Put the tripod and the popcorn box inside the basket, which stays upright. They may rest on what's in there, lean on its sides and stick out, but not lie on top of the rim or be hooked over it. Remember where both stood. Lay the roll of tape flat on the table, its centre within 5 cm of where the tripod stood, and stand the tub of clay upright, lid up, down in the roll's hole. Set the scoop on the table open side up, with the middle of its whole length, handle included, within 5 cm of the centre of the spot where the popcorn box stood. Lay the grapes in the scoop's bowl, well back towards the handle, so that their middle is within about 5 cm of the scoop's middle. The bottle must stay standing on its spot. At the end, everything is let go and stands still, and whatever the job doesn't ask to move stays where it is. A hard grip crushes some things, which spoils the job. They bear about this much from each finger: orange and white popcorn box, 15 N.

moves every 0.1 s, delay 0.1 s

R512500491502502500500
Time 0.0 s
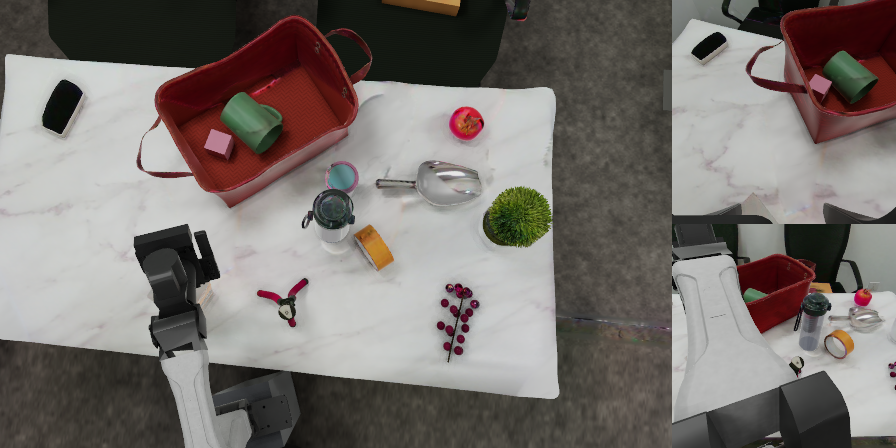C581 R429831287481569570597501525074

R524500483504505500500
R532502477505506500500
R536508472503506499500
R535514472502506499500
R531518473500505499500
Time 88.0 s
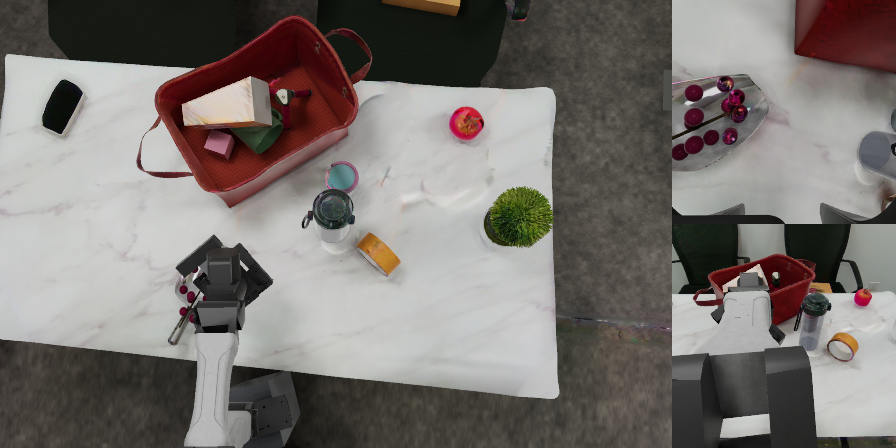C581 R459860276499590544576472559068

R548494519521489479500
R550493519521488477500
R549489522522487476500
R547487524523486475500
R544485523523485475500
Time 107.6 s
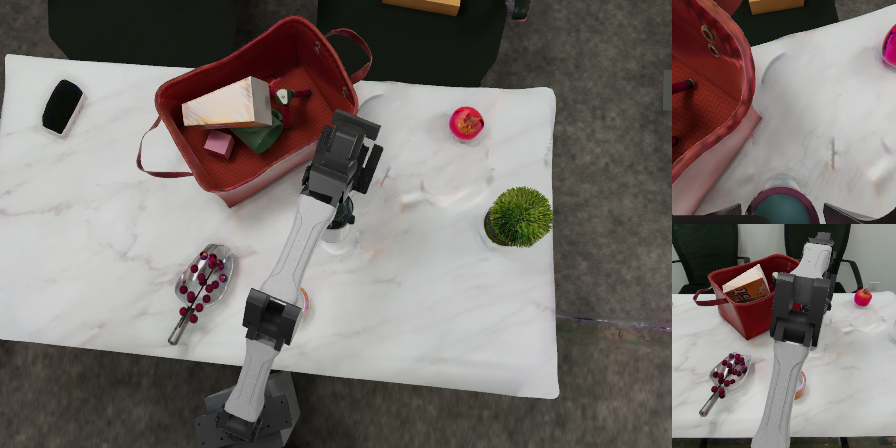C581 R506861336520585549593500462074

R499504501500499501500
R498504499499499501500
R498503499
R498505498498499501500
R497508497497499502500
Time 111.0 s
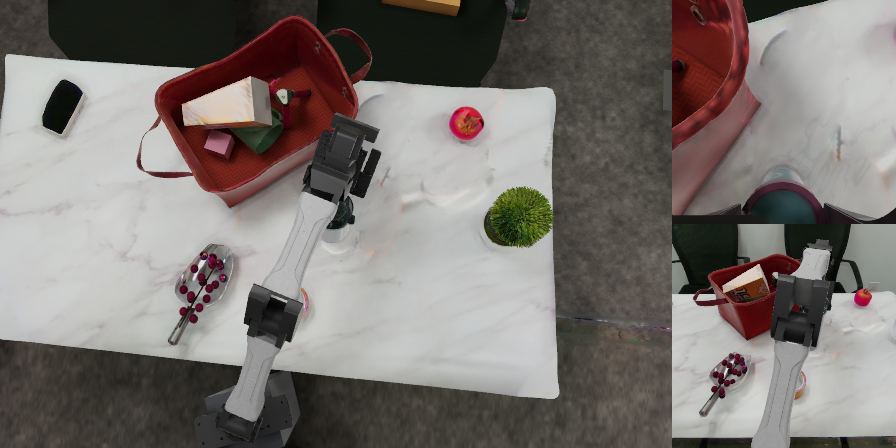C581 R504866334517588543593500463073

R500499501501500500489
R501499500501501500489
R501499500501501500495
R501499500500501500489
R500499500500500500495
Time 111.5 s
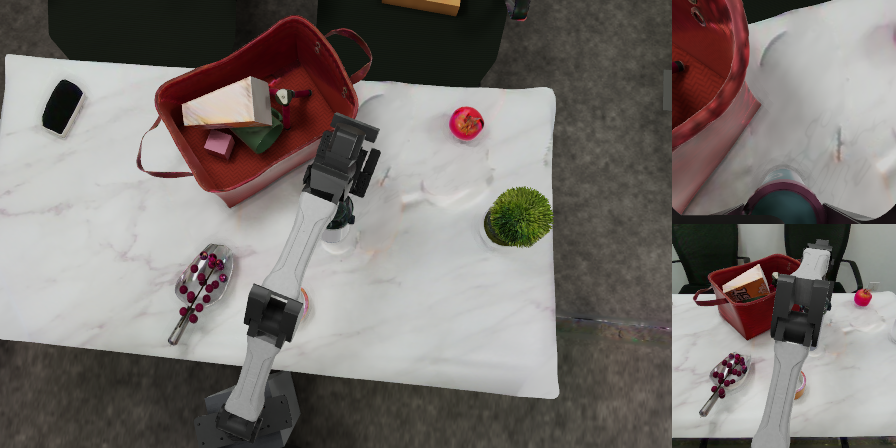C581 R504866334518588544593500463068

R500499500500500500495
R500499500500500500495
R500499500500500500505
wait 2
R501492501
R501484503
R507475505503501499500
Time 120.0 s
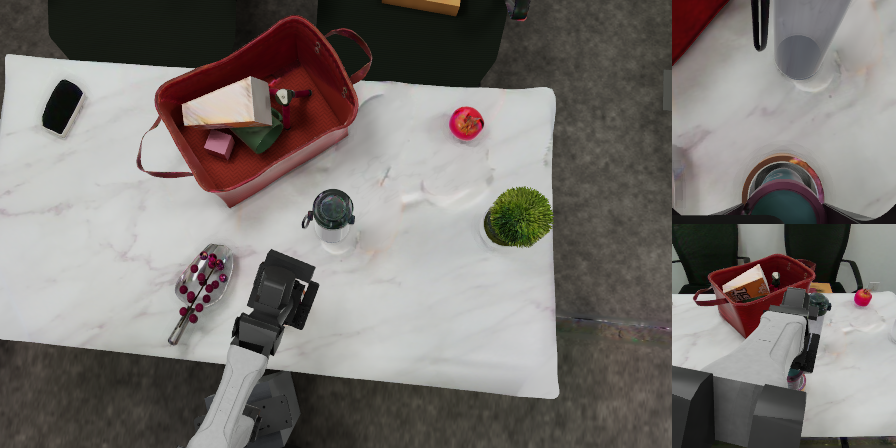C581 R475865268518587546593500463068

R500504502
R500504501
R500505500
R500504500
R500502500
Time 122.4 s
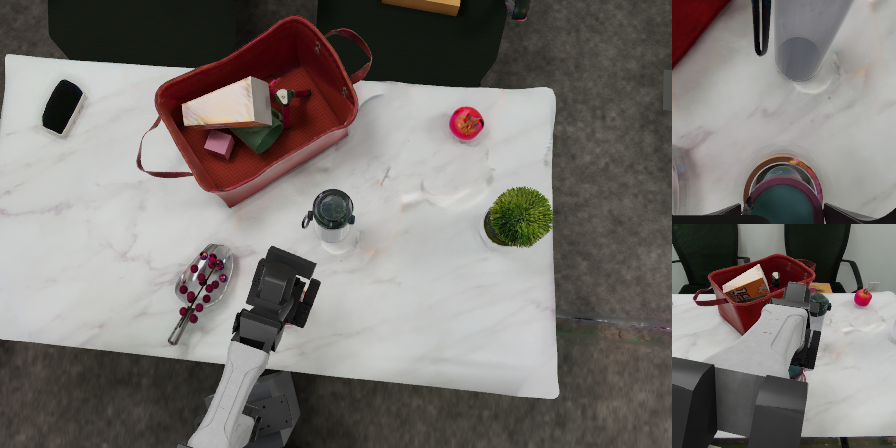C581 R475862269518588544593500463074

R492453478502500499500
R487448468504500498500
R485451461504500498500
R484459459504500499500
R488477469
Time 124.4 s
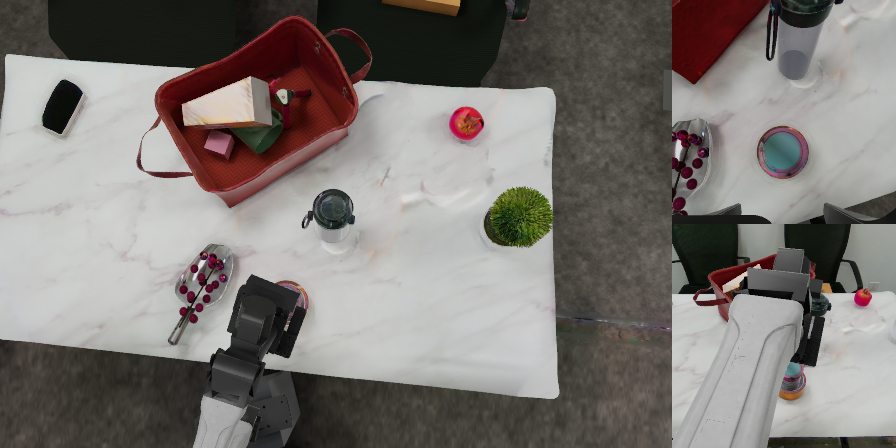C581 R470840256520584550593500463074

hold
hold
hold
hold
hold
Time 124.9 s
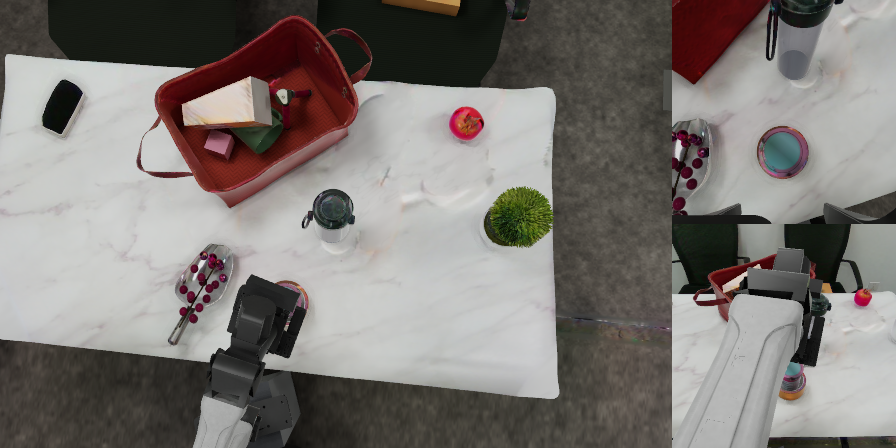C581 R470840256520584550593500463074

hold
hold
hold
hold
hold
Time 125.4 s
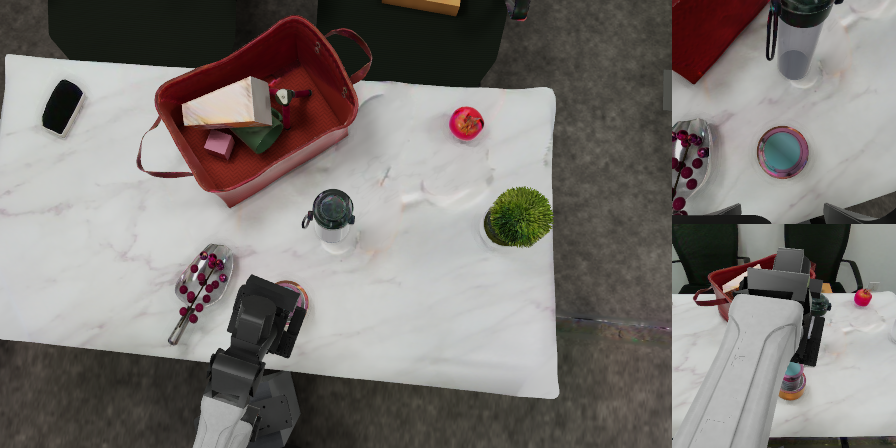C581 R470840256520584550593500463074

done
